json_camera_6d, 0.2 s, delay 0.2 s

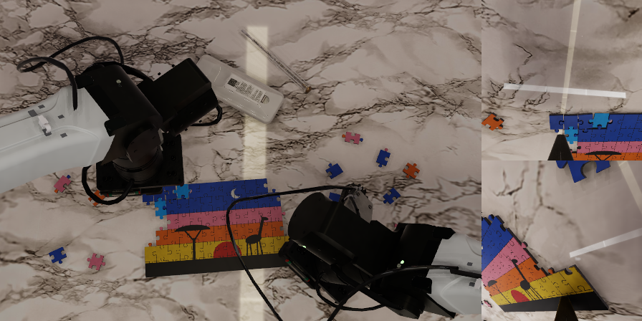R 66 123 849, -45 9 89, 68 67 28, 0. L -122 29 852, -2 32 95, 100 -8 4, 0. Camera 859, 2 -32 -95
{"right": {"position": [0.066, 0.123, 0.849], "rotation": [0.574, -0.734, 0.364, 0.682, 0.674, 0.284], "gripper": 0.000}, "left": {"position": [-0.122, 0.029, 0.852], "rotation": [-0.091, -0.945, 0.315, 0.996, -0.081, 0.044], "gripper": 0.000}}

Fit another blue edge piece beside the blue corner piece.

{"right": {"position": [0.076, 0.123, 0.856], "rotation": [0.599, -0.727, 0.336, 0.687, 0.682, 0.250], "gripper": 0.000}, "left": {"position": [-0.127, 0.032, 0.838], "rotation": [-0.092, -0.944, 0.318, 0.996, -0.081, 0.049], "gripper": 0.000}}
